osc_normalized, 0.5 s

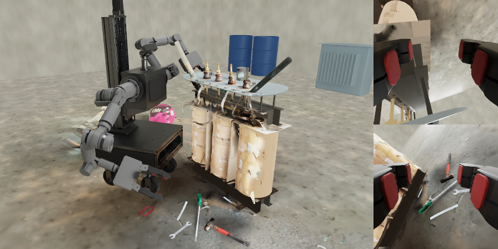R 326 -435 282, 90 24 -37, -8 -73 -67, 106. L 298 464 706, 55 0 -84, 51 79 33, 106. Camera 945 -1737 1199, -32 88 -34, 94 34 0

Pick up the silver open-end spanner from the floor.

[0.078, -0.010, -0.169, -0.142, -0.016, 0.106, -1.00, 0.000, 0.000, 0.000, 0.000, 0.000, 0.000, -1.00]
